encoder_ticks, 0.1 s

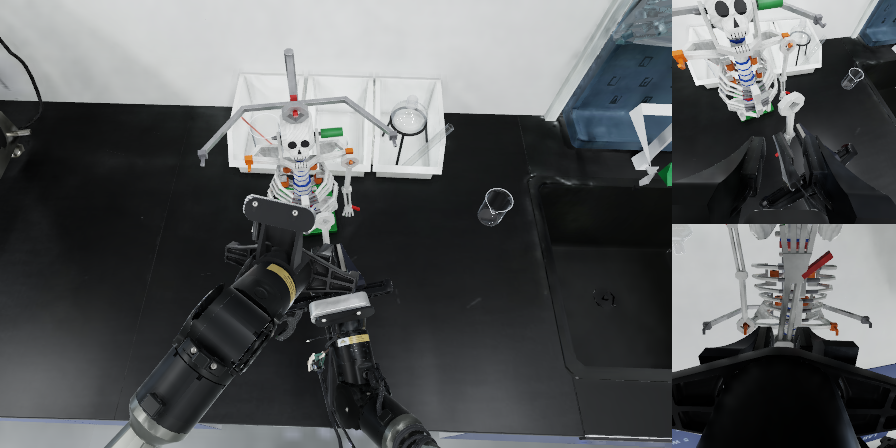R joints 46 114 -65 39 -57 -26, 444 9 226, 96 25 12, -25 97 -1, 17. L joints -38 104 -113 14 61 -28, 414 33 311, 69 -24 -69, -26 -96 7, 31. Camera 170 -13 839, 47 2 -88, 4 -100 0
2568,3345,1306,2495,1401,1756,17,1617,3236,763,2209,2738,1731,31

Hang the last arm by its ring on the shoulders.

2578,3346,1304,2498,1412,1742,0,1616,3234,767,2209,2735,1732,30
